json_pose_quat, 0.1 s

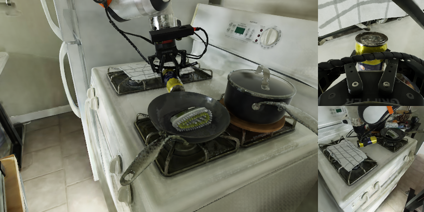R 667 138 56, 6 -25 -97, 90 -41 16, 58. Camera 234 -372 351, 51 68 -53, 81 -59 3
{"arm": {"position": [0.667, 0.138, 0.056], "rotation": [0.123, 0.840, 0.527, -0.042], "gripper": 0.058}}

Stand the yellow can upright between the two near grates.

{"arm": {"position": [0.657, 0.145, 0.099], "rotation": [0.118, 0.840, 0.527, -0.047], "gripper": 0.017}}
